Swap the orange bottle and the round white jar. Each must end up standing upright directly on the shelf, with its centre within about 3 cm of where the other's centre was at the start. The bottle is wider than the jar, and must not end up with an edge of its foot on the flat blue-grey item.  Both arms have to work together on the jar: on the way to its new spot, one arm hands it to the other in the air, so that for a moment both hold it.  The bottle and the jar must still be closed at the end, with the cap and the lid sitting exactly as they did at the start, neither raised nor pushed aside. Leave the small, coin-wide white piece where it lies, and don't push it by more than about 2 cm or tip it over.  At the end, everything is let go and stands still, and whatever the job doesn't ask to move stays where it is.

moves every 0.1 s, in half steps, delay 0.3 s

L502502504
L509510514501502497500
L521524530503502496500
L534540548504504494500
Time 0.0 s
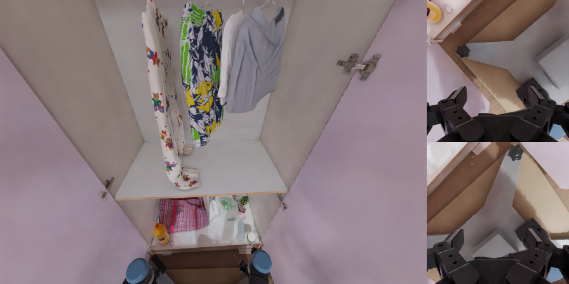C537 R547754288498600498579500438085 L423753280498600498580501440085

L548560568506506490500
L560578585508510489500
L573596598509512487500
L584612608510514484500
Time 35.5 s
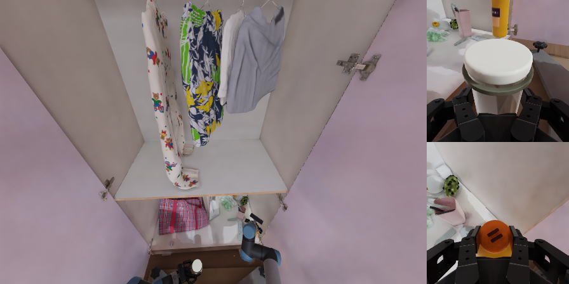C537 R582790370539580546576500435038 L473831315580542543547500412061

R505506496
R504506498
R504508498
R504506498
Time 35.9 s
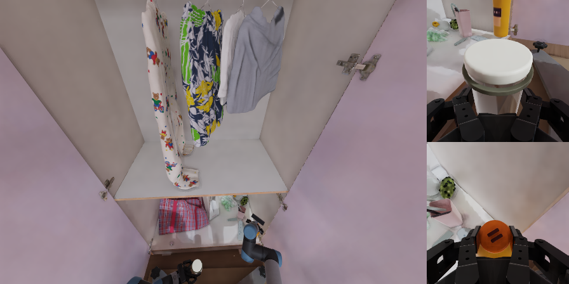C537 R583790369539580545575500434038 L473831315580542543547500412061

R504506498
R504508498
R501508497
R501508497
R501506497
R502506499
R502506499 L498502505500496500490
R502506499 L492508519499490503490
R502506499 L478518542495480504490
R502506499 L462530569493468508490
R502506499 L443542595489456510490
R502506499 L422552621487442510490
R502506499 L398558641485430511490
R500504500 L376562654485418511490
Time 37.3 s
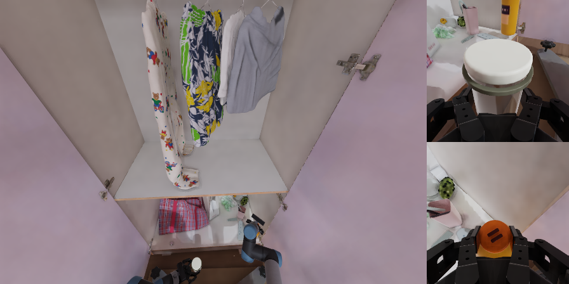C537 R583790369540580545575500434038 L470834320575545549555499417061

L352562660485408511490
L332560659487400510490
L315554652491396509490
L301546641496392506490
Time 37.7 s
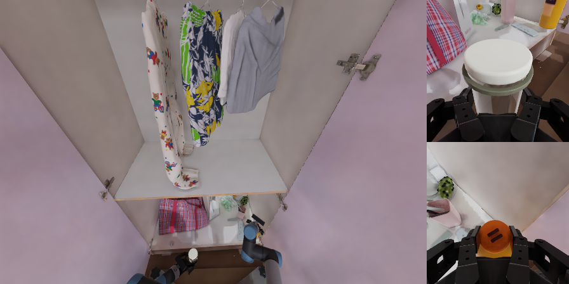C537 R584791369540580545575500434038 L458841337555552566577498437061

L291536625501390506490
L289526606504390505490
L291516588509394505490
L297506567513398505490
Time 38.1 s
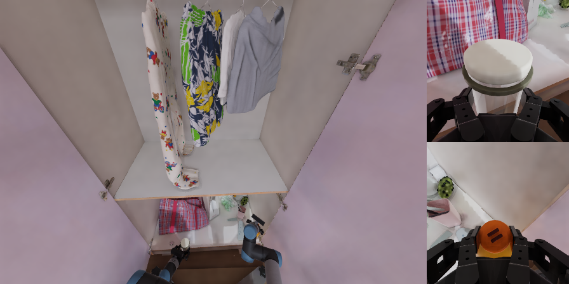C537 R584791369540580545575500434038 L436847356520556580597500476061

L311498549518404505490
L327492533518412505490
L347488519520422504490
L371486508518434505490
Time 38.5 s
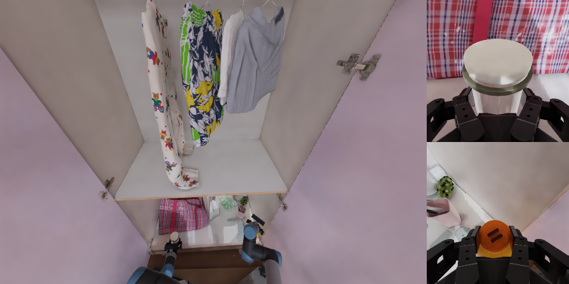C537 R584791369540580545575500434038 L412848366483552583598502519061

L397488502516448506490
L425490500511462504490
L451494499508476503490
L471498498505486502490
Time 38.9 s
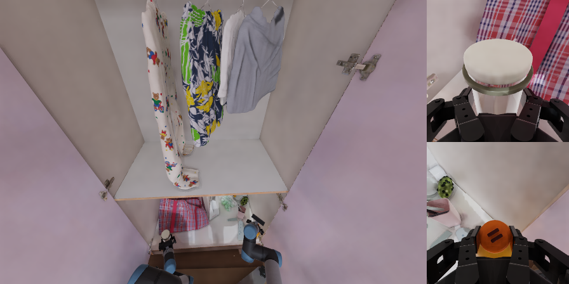C537 R584791369540580545575500434038 L395847369456546578587501549061

L482500500503492501490
L488502499
L493502499
L495502498
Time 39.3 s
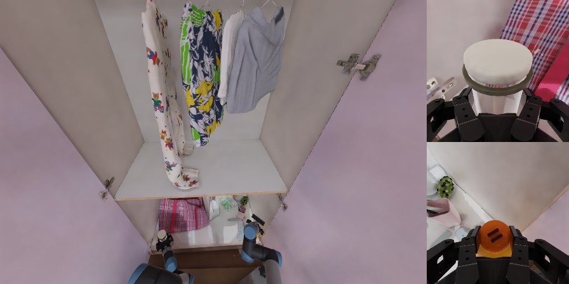C537 R584791369540580545575500434038 L389846369449542575582500557061

L496502500
L496502500
L496502500
L496502500
L496502500
L496502500
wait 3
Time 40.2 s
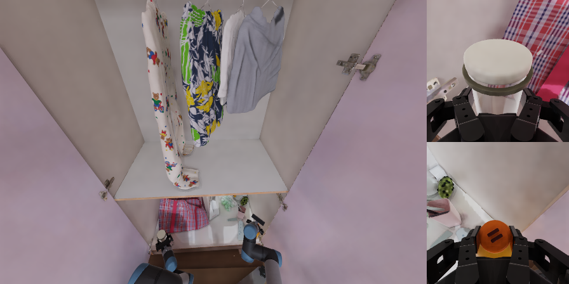C537 R583791369540580545575500434038 L389846369448542574582500557061

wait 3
R500504500 L502506499
R501508502 L502514499
R501512502 L502518499
R501514502 L502520499
R500516500 L502520499
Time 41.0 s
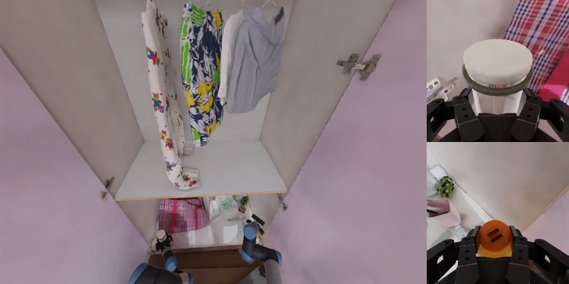C537 R584791369540580545575500434038 L388847369448542574582500558061

R500516500 L503520501
R500516500 L503518501
R500514500 L503516501
R500514500 L503514501
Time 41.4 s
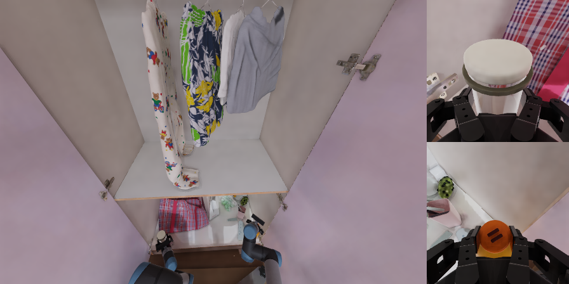C537 R584792370540580545575500434038 L388849368448542574582500558061

R500512500 L503512501
R500512500 L503512501
R499512498 L503510501
R499512498 L503510501
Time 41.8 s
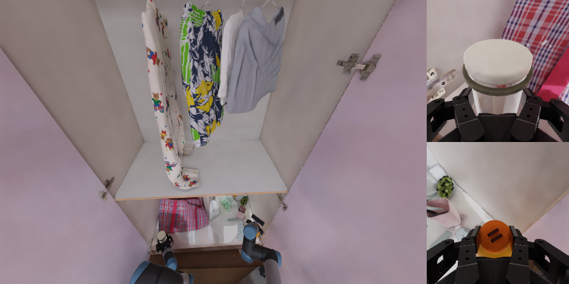C537 R584793370540580545575500434038 L388851368448542574582500558061

R499512498 L503508501
R497510499 L503508501
R497510499 L503508501
R497510499 L503508501
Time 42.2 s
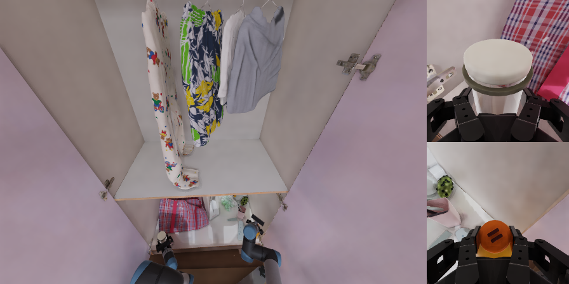C537 R584794370540580545575500434038 L388853369448542574582500558061

R499510498 L503506501
R500510500 L503506501
R500510500 L503506501
R500510500 L503506501
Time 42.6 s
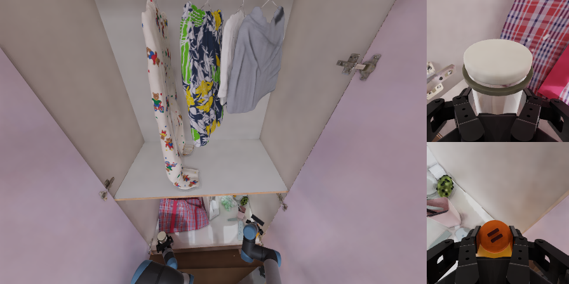C537 R583794370540580545575500434038 L388854369448542574582500558061

R499510498 L503508501
R499508498 L503506501
R499508498 L503506501
R501506497 L502506499
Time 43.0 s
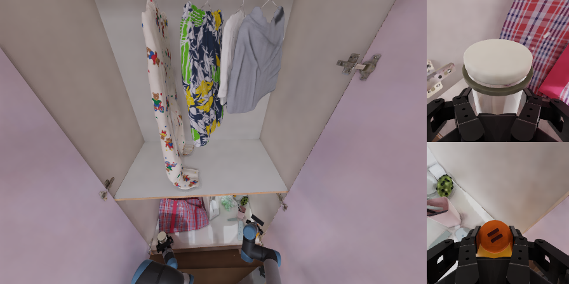C537 R584795371540580545575500434038 L388854369447542574582500558061

R501506497 L502506499
R501506497 L502506499
R501504497 L502506499
R501504497 L502506499
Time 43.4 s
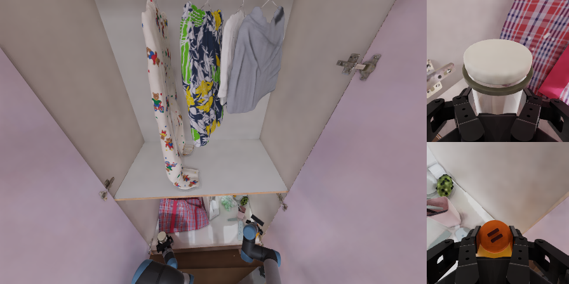C537 R583796370539580545575500434038 L388854369447542574581500558061

L502506499
L502506499
L502506499
L502506499
L502506499
L502506499
L502506499
R500500500500500500540 L502506499498500501524
R500500500500500500540 L502506499498500501524
R500500500500500500540 L502506499498500501524
R500500500500500500540 L504506498498502501524
R500500500500500500540 L504504498497502499519
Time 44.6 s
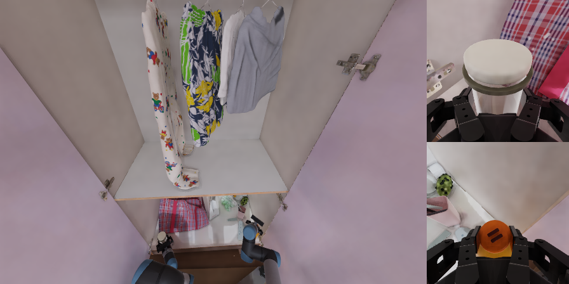C537 R583796370540580545575500434038 L388854369447542574581500558061

R500500500500500500527 L504502500
R495490494500500500512 L508494494
R490482489500500500507 L511482486
R485472483 L517472481
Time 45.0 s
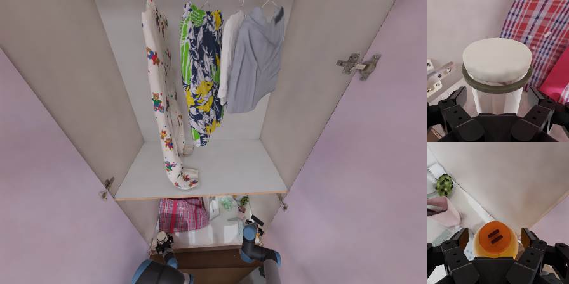C537 R583796370540580545575500434078 L388855369447542574582500558085

R482466480 L520464477
R478464477 L523460474
R477462475 L523458474
R477462475 L525456473
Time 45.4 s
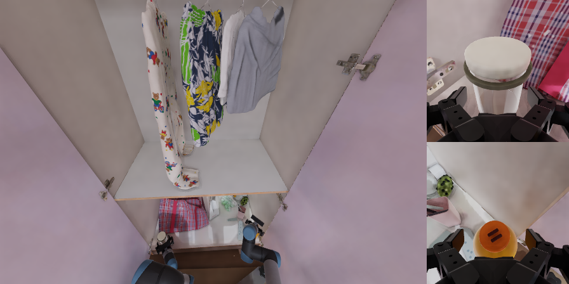C537 R583793369540580545575500434085 L389854367448543573582501558085

R479466479 L522460476
R479466479 L522460476
R478466477 L522460476
R478464477 L522458476
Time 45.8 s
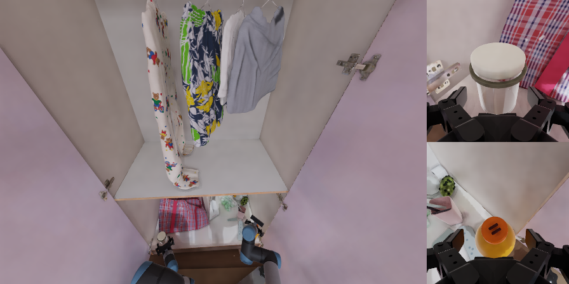C537 R581789367540580545575500434085 L391850363448543573582501558085

R478462477 L523456474
R477460475 L523456474
R475460476 L525456473
R475458476 L525456473
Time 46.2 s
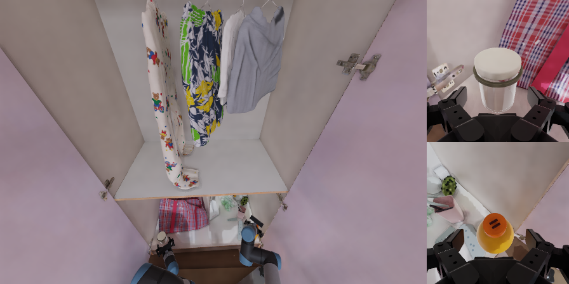C537 R578785364540580545575500434085 L394846361448543573582501558085

R479462479 L522460476
R484470485 L516470483
R489480492 L513478490
R494486496 L508484494
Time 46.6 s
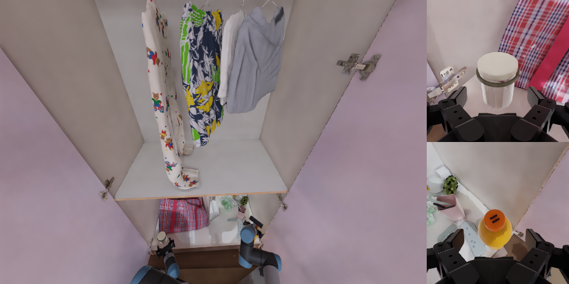C537 R576780361540580545575500434085 L396842357448543573582501558085

R495492498 L507488497
R496494500 L506490499
R496494500 L504492500
R496496500 L504492500
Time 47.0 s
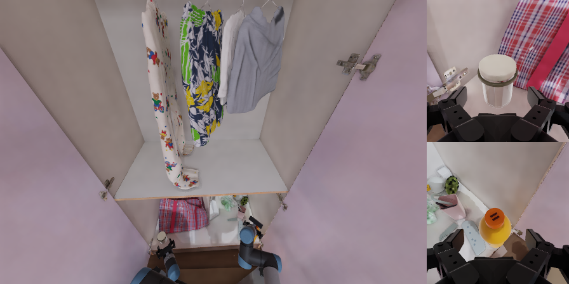C537 R575778360540580545575500434085 L397840356448543573582501558085

R496496500 L504492500
R497496499 L504492500
R497496499 L504492500
R497496499 L503492501
R497496499 L503494501
R497496499
R497496499
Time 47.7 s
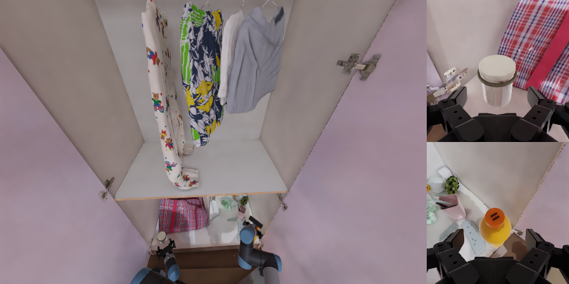C537 R575778360540580545575500434085 L397839356448543574582500558085

R498498501
hold
hold
hold
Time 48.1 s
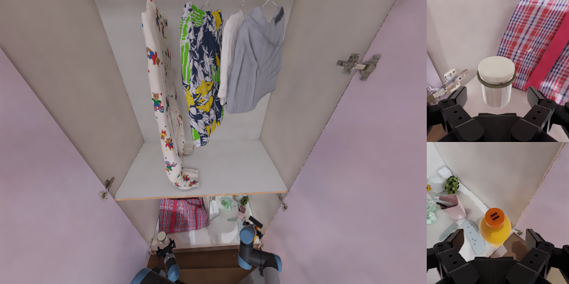C537 R575778360540580545575500434085 L397839356448543574582500558085

hold
hold
hold
hold
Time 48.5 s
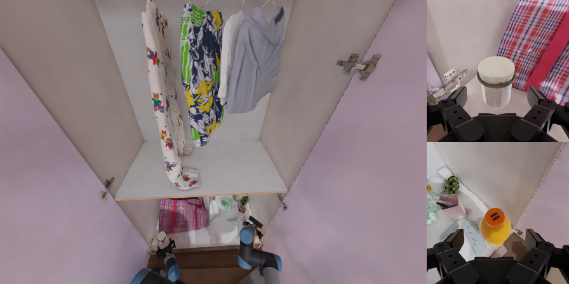C537 R575778360540580545575500434085 L397839356448543574582500558085

hold
hold
hold
hold
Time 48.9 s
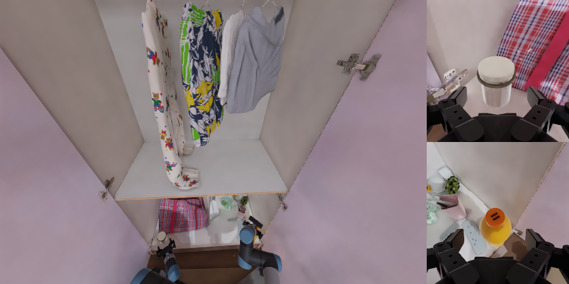C537 R575778360540580545575500434085 L398839356448543574582500557085

hold
hold
hold
hold
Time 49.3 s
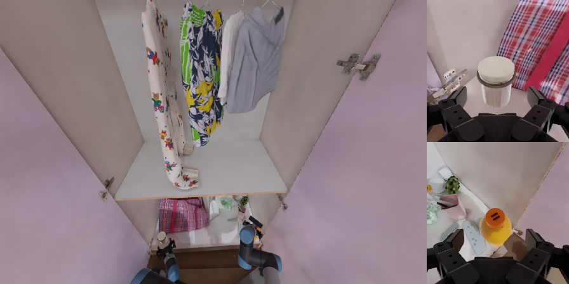C537 R575778360540580545575500434085 L398839356448543574582500557085

done
